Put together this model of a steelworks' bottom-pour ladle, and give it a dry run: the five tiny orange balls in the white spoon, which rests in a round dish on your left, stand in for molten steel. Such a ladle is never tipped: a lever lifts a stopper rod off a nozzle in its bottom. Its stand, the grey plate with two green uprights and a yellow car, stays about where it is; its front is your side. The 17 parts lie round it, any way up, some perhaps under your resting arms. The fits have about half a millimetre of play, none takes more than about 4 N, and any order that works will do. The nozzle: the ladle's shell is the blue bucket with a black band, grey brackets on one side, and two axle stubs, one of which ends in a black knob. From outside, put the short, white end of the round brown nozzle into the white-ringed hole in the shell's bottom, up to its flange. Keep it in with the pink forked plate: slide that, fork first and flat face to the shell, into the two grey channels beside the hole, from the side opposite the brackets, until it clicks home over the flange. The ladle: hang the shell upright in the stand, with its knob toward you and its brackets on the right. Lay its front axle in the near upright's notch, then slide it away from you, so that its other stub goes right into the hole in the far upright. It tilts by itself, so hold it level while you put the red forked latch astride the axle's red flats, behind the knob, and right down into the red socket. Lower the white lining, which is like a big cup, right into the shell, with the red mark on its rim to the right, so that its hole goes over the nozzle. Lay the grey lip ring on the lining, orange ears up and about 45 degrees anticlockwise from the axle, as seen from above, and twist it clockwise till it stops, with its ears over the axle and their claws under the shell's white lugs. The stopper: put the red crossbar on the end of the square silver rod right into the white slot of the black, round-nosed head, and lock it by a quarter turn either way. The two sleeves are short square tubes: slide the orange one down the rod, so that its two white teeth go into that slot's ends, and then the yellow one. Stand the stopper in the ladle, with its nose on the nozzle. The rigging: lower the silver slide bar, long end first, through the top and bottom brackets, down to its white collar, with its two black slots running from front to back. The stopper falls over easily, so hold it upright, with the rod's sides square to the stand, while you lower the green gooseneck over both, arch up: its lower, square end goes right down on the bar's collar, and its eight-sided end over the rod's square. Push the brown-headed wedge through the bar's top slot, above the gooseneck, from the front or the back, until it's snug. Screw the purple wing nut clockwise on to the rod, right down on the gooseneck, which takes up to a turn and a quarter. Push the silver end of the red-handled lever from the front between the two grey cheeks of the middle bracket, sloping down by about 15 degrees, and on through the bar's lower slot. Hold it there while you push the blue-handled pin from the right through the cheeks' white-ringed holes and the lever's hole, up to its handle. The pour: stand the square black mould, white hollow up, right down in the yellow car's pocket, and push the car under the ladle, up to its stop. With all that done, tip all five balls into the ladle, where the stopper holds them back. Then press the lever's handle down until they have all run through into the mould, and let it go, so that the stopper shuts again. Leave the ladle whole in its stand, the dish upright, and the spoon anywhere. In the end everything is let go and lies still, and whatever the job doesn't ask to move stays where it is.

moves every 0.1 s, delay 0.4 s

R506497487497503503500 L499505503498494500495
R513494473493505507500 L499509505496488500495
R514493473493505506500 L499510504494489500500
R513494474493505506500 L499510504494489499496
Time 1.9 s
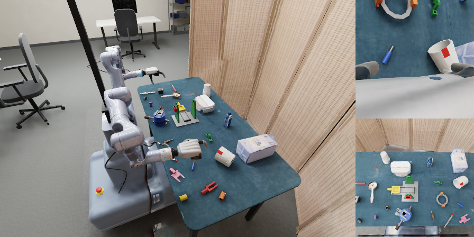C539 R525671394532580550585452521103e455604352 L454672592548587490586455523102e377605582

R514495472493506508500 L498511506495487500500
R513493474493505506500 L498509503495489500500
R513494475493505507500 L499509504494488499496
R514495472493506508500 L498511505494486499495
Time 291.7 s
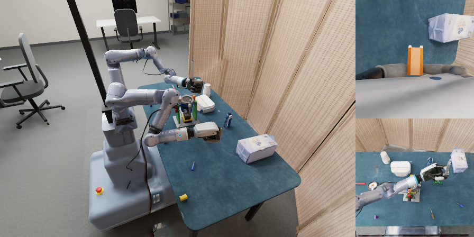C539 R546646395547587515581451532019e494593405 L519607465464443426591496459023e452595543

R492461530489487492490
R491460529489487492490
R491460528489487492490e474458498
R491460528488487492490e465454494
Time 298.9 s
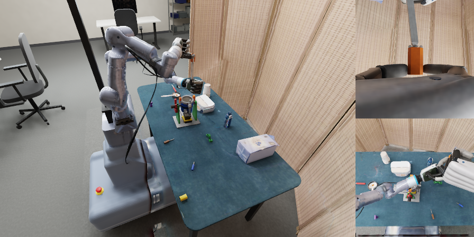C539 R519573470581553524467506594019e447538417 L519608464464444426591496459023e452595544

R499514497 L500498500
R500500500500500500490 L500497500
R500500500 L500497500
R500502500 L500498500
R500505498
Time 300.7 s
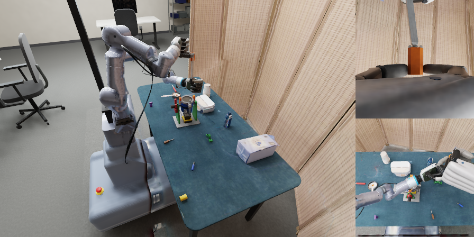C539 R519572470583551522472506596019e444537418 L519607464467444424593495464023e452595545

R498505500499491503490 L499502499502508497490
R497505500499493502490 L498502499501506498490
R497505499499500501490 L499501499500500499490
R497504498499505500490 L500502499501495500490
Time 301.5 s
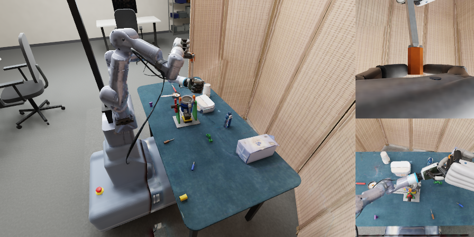C539 R519573470580552531461506592019e451539415 L519607464458445428588494453023e453597542

R501505500499498501490 L501500501499503500490
R500506500499492502490 L500500501500508499490
R499507499499491503490 L500500500501508497490
R498507498499493503490 L499500499501506497490
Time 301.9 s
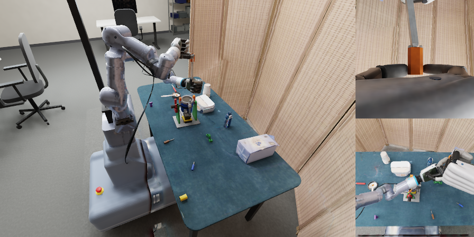C539 R519573470583551523471506595019e445537417 L519608464467444424593496463023e452595545

R497508498499499502490 L499499500501501498490
R498509498499504501490 L499499500500496500490
R499510498499504501490 L500498501499496501490
R499510498 L501497502
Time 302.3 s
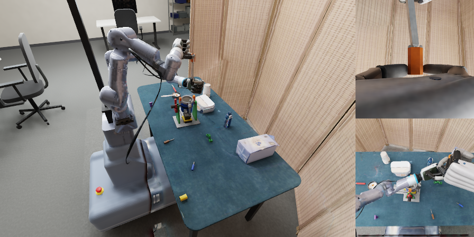C539 R519573470581551530462505593019e449538415 L520608465460443428589496454023e452597543

R500508499 L501496502
R500508499 L501495502
R500508499 L501495502
R500507499 L501495502
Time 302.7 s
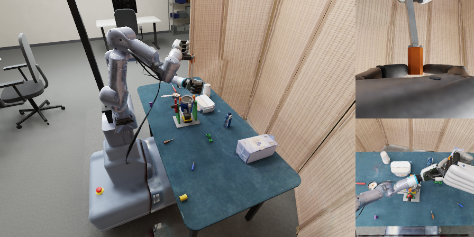C539 R519574470582550529464505593019e449538414 L519609464462445426590497456023e452596544

R499508498498500502490 L501496501
R499508498498500502490 L501496501
R499509498498500502490 L500497501
R500509498498500502490 L500497501
R500507499497501502490 L500498501
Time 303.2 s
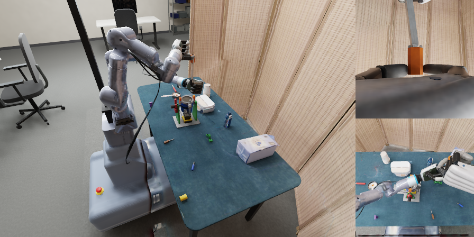C539 R519574470582550529465504593019e449538414 L519609464462445426590497456023e452596544

R500504499497501503490 L500498500
R500504499498501503490
R500503499
R500502500493501502490
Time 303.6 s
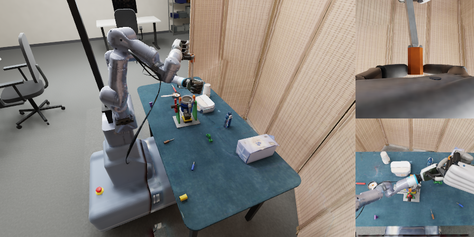C539 R519574470582550529464504593019e449538414 L519608464462444426590496457023e452596544

R500501501489502501490 L500502500
R500503500492502500490 L500503499
R500503499497501500490 L500504499
R501503498 L500505499
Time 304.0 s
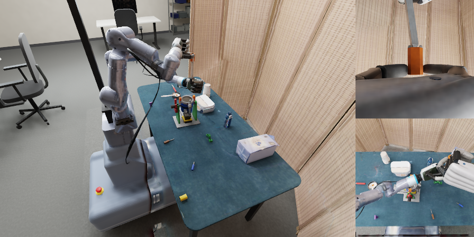C539 R519573470581552528465505593019e448538415 L519607465462444427590495457023e452596544

R501503498 L500505499
R500503499 L500504499
R500503499 L499503499
L499502499
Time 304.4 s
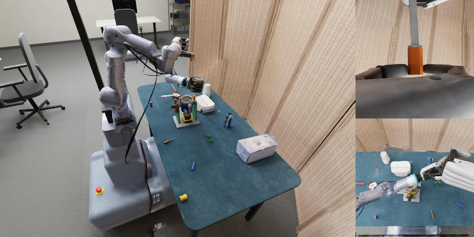C539 R519572471582553523466513593019e445537417 L519606465462443427590495457023e452596544

L500502499
hold
hold
R499499500
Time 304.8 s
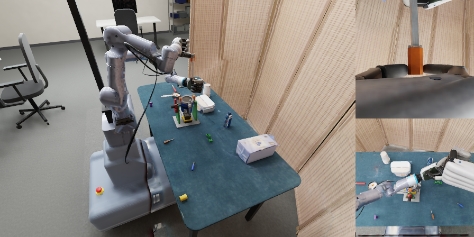C539 R519573470581554522466513593019e445537417 L519607465462444427590495457023e452596544

R499500500
R499501500500496501490
R499503501500492501490
R499503500500490501490
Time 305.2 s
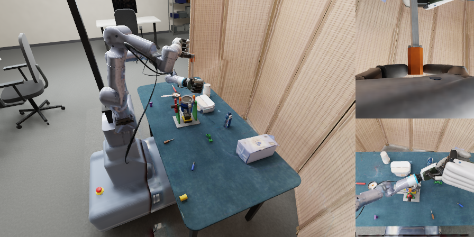C539 R519573470581554522466513593019e446538417 L519607465462444427590495457023e452596544

R498502500500490502490
R498502499500498501490
R499502499499506499490
R499501499499511499490
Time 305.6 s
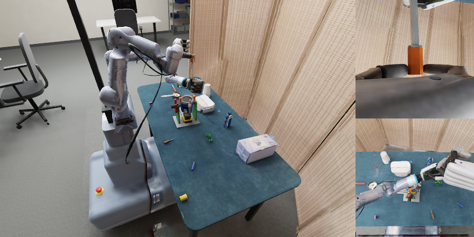C539 R519574470579555527460513591019e449538416 L519608465462444426590496457023e452596544

R500501500500513498490
R500500501500514498490
R500500501500514498490
R499500501500504499490
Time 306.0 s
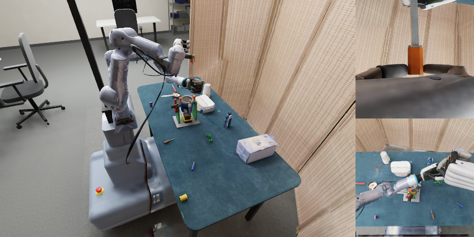C539 R519574470579555526461513591019e449539416 L519608465462444426590496457023e452596544

R499502500500495501490
R499502498500489502490e527503490
R498502499500486502490e533506488
R499502499500487502490
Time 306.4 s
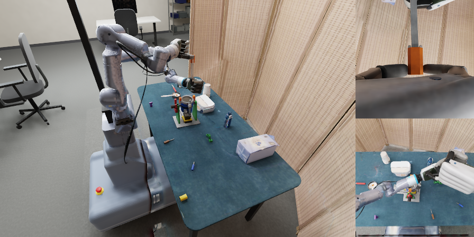C539 R519575470584553512477514596019e439537420 L519607465462444427590495457023e452596544

R500502499500489502490
R499503500500498501490
R499502500501506499490
R499500500501505499490
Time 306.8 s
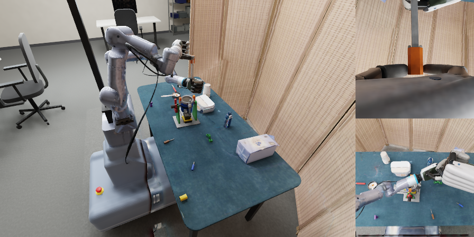C539 R519575470581554524463514592019e447538418 L519607465462444427590495457023e452596544

hold
hold
hold
hold
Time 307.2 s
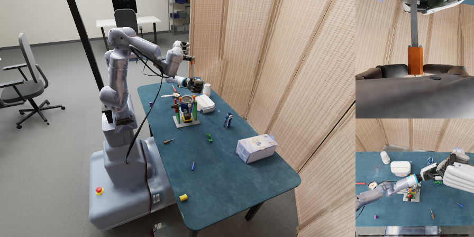C539 R519576470580554525462514591019e449538416 L519607465462444427590495457023e452596544

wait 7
R501503499
R501506498
R501506498
R501506499
R501507499
R501507499
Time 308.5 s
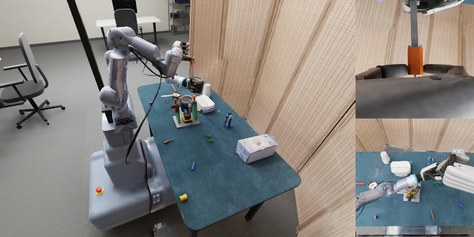C539 R519577470580555525462513592019e449538416 L519607465462444427590495457023e452596544

R501507499
R500508499
R500507500501500500490
R500507500
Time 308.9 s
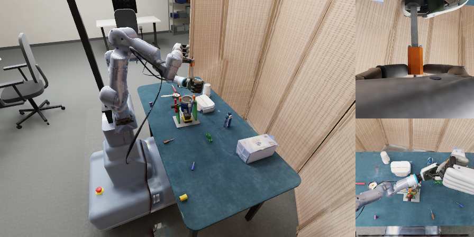C539 R519579469580554525462513592019e450539416 L519607465462444427590495457023e452596544

R500508500
R500507500
R499508500
R499509500
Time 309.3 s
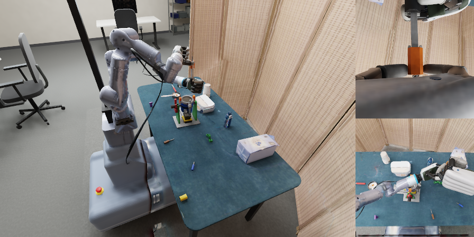C539 R519582469580554526462512592019e451539416 L519608465462444426590496457023e452596544

R499508500498500500490
R499508499
R499510499
R499509499
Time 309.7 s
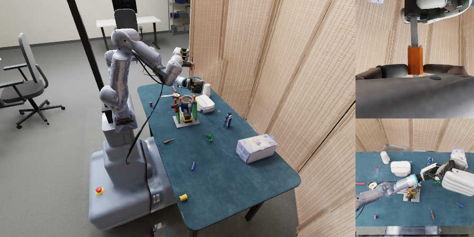C539 R519584468580554526463512592019e452539416 L519608465462444426590496457023e452596544

R500508500
R500508500
R499507500
R499507500
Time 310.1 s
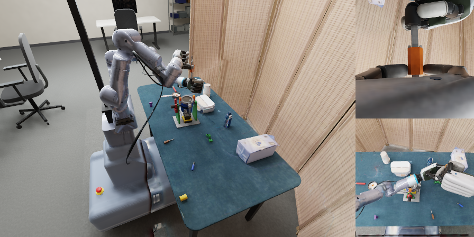C539 R519587468581554525463513592019e453540416 L519607465462444427590495457023e452596544

R499508500
R499508500
R499508500
R499508500501500501490
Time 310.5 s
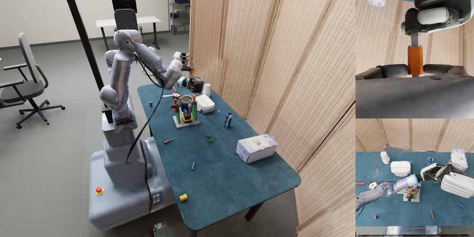C539 R519589468581554525463513592019e455540416 L519607465462444427590495457023e452596544

R499508501
R499505501
R498502501
R498501502
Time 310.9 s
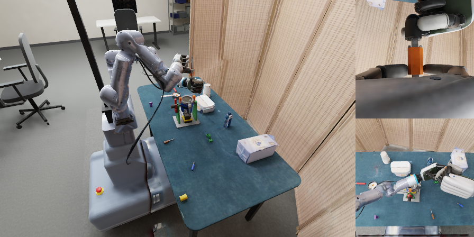C539 R519592467581554525463513592019e456541416 L519607465462444427590495457023e452596544

R498501502
R498501501
R498501501
R498501501
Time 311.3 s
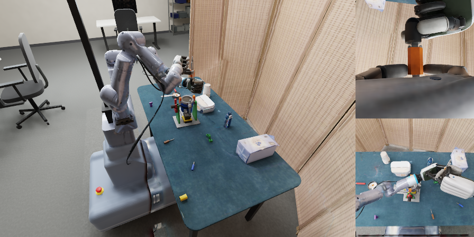C539 R519593467581554525464512592019e457541416 L519608465462444426590496457023e452596544

R498501501
R498504501499498500490 L500499500500502500490
R499506501499496500490 L500499500500503499490
R498506501499494501490 L500500500500505498490
R498505500500493502490 L499500499500507499490
R498505500500494502490 L499500499501505498490
R498505501499496501490 L499500499501504499490
R498504501499501500490 L500499500500499500490
R498504501499506500490 L500499499500494500490
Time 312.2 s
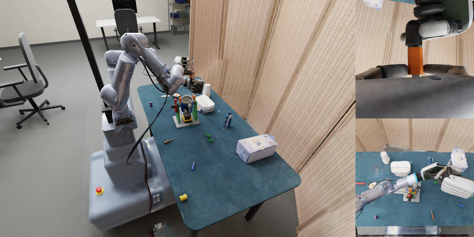C539 R520594467579554529459512590019e460543416 L519607465458443429588495452023e453598542

R498503501499508500490e481490497 L500497500499492502490
R498502501500509499490e480491497 L500497501498491503490
R498503500500508499490 L499497500498492503490
R499503500500508499490 L500498500498493503490
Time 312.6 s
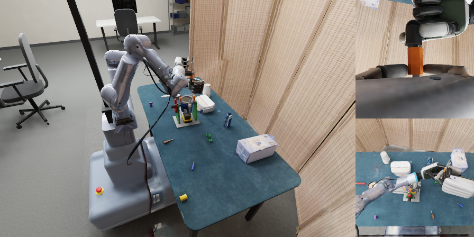C539 R519595467579554530458512590019e462544415 L519608465456446428587494451023e453598541

R499502501500506499490 L500497501499494502490
R499503500500504500490 L500498501499496502490
R499503500499499501490 L501498500499501501490
R500503500499495502490 L501498500499506499490
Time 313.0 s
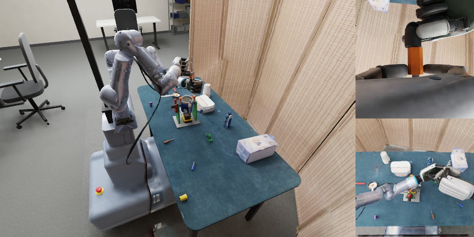C539 R519595467583552518471513595019e454540415 L519608465468444423593496464023e451596546

R499504500499493501490 L501498501500507498490
R498503500499493501490 L500500500501506498490
R498503500499496501490 L500499500500503498490
R498503501
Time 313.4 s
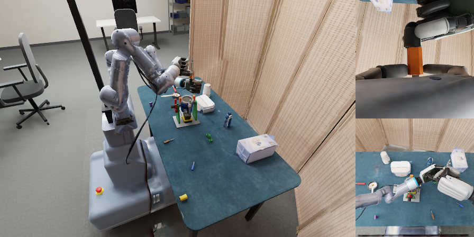C539 R519595467583552518472512595019e453540415 L519608464470443424594497465023e451595547

R498503501
R498503501
R498503501
R498503501
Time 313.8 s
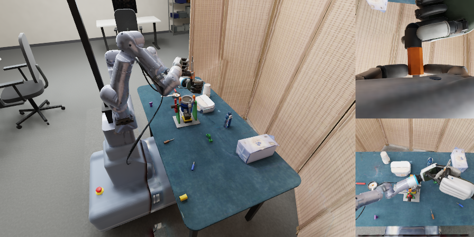C539 R520595467582553523466512593019e457541414 L519608464464444426591496459023e452596545

R498503501
R498503501
R499502501499499501514
R499501501499499501508
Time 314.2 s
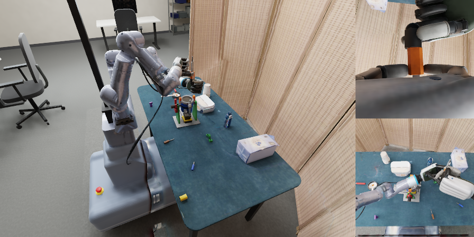C539 R519595467582553523466512593019e457541414 L519608464464444426591496459023e452596545

hold
hold
R500502500499500500512
R500502500499500500512
R501501499500501500506
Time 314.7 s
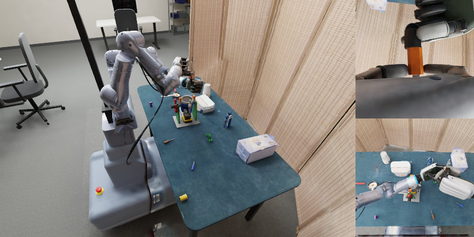C539 R519595467581553523466512593020e457541414 L519607465464444426591495459023e452596545

R503498498 L500503499
R503498499 L500503499
R502498499 L500502500
R493499496
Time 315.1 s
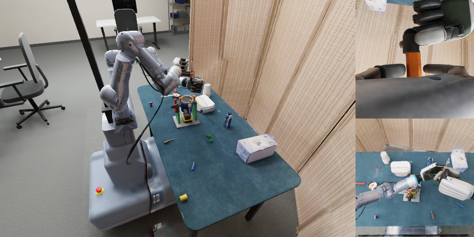C539 R518596467581554523465513593025e457541415 L519607465463443426591495459023e452596545

R484499494
R478506486503501501500
R476511479506503501500
R485509485504503502500
